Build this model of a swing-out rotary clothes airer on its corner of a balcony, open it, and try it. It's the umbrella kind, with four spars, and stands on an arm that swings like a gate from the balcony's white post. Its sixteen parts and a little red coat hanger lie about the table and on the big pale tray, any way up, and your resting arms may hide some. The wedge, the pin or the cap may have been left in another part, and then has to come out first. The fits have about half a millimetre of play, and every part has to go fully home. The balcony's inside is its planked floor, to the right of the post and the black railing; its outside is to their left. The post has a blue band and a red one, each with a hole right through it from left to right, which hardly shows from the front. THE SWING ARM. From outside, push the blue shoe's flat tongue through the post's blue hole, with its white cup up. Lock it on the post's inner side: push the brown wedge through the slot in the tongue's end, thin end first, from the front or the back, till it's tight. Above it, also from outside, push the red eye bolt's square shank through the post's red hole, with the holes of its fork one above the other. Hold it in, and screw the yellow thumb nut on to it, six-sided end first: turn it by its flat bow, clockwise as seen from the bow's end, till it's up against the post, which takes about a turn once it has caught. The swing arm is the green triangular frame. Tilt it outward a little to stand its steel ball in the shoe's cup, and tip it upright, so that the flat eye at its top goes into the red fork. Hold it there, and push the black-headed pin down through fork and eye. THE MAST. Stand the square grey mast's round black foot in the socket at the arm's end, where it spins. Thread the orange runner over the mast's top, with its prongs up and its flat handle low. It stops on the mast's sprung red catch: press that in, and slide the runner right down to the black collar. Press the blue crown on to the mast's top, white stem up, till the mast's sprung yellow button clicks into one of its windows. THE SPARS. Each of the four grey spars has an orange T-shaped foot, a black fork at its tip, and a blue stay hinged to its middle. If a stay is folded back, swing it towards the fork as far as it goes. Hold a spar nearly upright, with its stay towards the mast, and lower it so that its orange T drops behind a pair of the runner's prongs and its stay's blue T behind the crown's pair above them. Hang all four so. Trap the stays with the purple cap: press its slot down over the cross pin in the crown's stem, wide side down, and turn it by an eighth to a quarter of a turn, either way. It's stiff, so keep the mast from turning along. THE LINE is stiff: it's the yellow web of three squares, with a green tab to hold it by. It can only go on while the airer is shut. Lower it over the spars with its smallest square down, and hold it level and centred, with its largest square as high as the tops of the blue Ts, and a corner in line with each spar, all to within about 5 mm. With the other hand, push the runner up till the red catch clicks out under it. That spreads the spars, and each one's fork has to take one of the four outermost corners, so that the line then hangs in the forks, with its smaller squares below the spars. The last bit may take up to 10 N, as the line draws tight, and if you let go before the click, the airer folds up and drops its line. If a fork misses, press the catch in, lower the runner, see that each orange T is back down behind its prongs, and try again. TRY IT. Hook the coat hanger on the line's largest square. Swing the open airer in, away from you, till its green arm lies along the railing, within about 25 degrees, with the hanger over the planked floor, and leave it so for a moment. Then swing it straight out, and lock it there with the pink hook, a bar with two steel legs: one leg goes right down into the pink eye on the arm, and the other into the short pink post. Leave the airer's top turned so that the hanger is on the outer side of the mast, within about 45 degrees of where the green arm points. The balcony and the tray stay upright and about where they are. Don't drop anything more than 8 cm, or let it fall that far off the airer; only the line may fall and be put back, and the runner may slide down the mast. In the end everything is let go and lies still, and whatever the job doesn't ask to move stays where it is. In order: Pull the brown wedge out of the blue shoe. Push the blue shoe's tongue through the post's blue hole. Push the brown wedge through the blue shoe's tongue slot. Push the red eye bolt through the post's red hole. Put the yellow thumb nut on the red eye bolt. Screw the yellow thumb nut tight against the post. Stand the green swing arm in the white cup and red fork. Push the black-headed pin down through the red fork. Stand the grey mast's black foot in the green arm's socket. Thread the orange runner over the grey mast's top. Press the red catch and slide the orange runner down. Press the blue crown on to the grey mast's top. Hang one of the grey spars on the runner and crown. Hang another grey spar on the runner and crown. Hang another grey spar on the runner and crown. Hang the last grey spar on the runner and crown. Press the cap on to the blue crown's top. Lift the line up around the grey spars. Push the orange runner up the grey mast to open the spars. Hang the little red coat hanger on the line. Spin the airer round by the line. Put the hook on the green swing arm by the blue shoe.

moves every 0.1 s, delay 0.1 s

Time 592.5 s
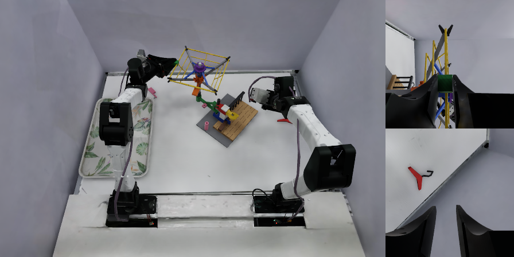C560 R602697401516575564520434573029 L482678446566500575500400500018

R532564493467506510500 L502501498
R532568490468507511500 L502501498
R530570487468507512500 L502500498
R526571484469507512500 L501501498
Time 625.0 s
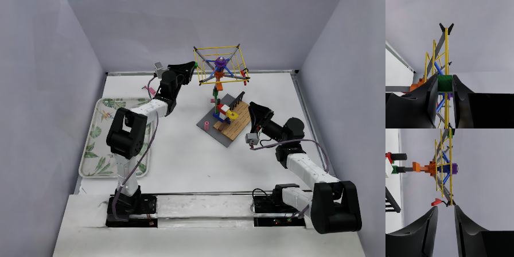C560 R559681383422500563498400497024 L501677439526501596502400501018

L483494483502483497490
L484495482502482497490
L485497481502482497490
L485498481502481497490
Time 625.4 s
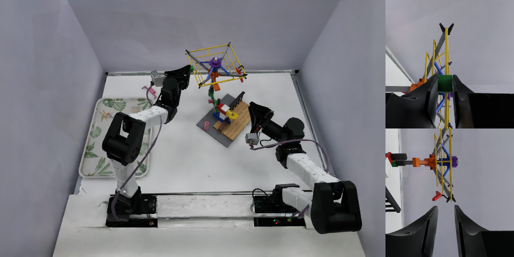C560 R559681383422500563498400497024 L496677434510501600502400500018

L485499480501481497490
L486500479501481498490
L486501478500480498490
L487503477500480498490
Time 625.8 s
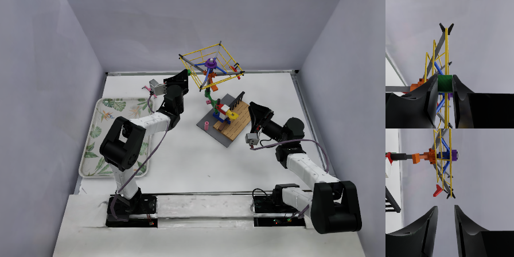C560 R559681383422500563498400497024 L492677427493500600501400500018

L488505477500480498490
L489506477500480499490
L490506477499481499490
L491505478499482499490
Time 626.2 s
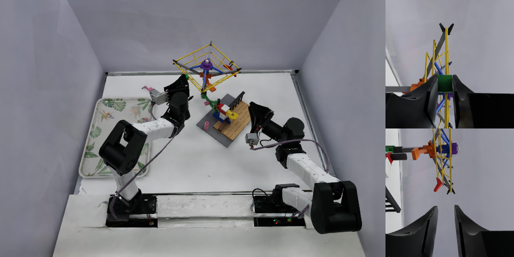C560 R559681383422500563498400497024 L489678420476500597500400500018

L492504484499487499490
L493505486499488499490
L494505487499489499490
L496505489499491500490
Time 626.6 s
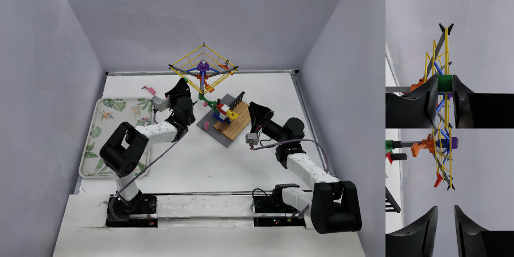C560 R559681383422500563498400497024 L488678415464500593500400500018

L497504489500491500490
L497504490500492500490
L497504491500493500490
L498505492499493499490
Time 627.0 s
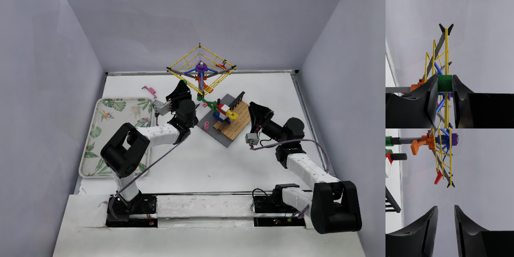C560 R559681383422500563498400497024 L487677411458500591501400500018

L498505493499493499490
L499505494499494499490
L500505495500495499490
L501505497500496500490
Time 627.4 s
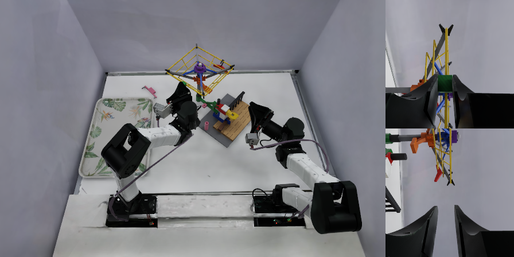C560 R559681383422500563498400497024 L486677409453500588500400500018

L501505499
L501505501
L501506501
L502507502
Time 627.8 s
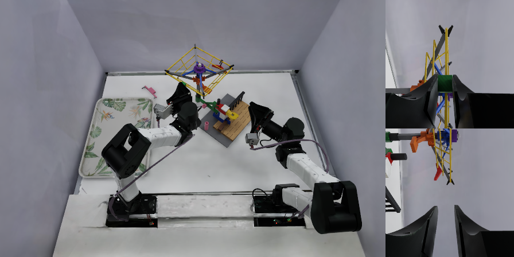C560 R559681383422500563498400497024 L486677408451500587502400501018

L502507502
L502506502
L502505502
L502503501
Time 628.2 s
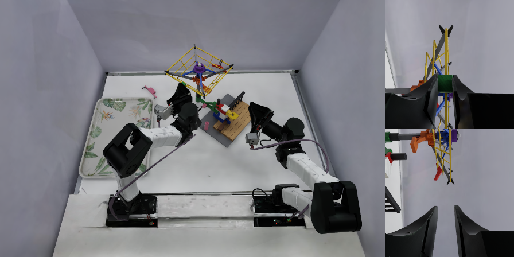C560 R559681383422500563498400497024 L486678408450499587500400500018

L502502501
L502501501
L502501501
L502501501
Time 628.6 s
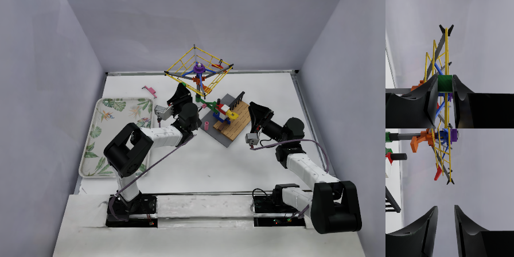C560 R559681383422500563498400497024 L486678408450500587500400499018

hold
L501501501499501501517
L501501500499501501517
L501501500499501501515
L501502500
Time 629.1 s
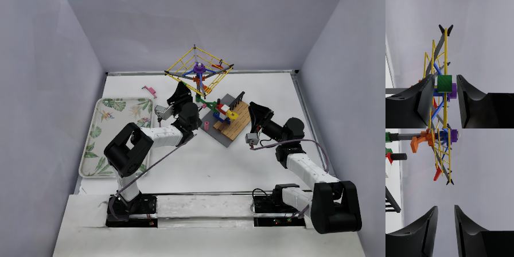C560 R559681383422500563498400497024 L486678408450500587499400499033

L501502500
hold
hold
L495497493500500500500
